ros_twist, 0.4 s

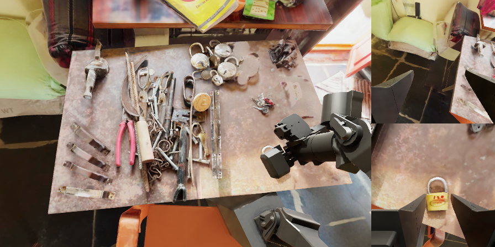R 163 -420 64, 16 3 -99, 5 -100 -2, 40. L 360 314 276, 77 1 -64, 1 -100 0, 86. Camera 188 -131 564, 30 -15 -94, -41 -91 1

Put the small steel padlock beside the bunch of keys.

right_twist: {linear: {x: 0.256, y: 0.014, z: 0.000}, angular: {x: 0.21, y: 0.01, z: -0.44}}
right_gripper: {position: 0.047}
left_twist: {linear: {x: 0.000, y: 0.000, z: 0.000}, angular: {x: 0.00, y: 0.00, z: 0.00}}
left_gripper: {position: 0.086}
